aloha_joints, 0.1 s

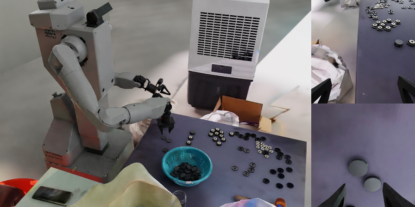R joints -59 -30 90 90 19 -29 72, 520 -8 53, 0 1 -100, 84 55 1, 47. L joints -31 4 3 -125 3 26 1, 442 248 142, 92 -1 -38, -2 -100 -2, 89. Camera 977 -1451 1307, -28 78 -56, 94 34 0
[-0.550, 0.069, 0.053, -2.187, 0.058, 0.461, 0.024, 0.99, -1.028, -0.515, 1.570, 1.562, 0.336, -0.509, 1.259, 0.52]

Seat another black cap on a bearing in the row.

[-0.550, 0.069, 0.053, -2.187, 0.058, 0.461, 0.024, 0.99, -1.019, -0.520, 1.576, 1.564, 0.342, -0.513, 1.251, 0.53]
